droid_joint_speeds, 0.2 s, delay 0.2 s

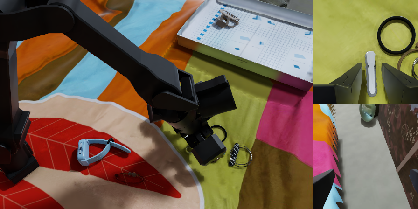R joints 0 71 75 -44 -1 -1, 357 -470 293, 76 2 -65, 3 -100 0, 86. L joints -47 108 63 -22 -24 -21, 327 227 36, 54 2 -84, -30 -93 -21, 22. Camera -42 31 549, 52 45 -72, 66 -75 0

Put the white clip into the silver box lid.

[0.00, 0.00, 0.00, 0.00, 0.00, 0.00, 0.00, 0.00, 0.00, 0.00, -0.01, 0.00, -0.01, 0.72]
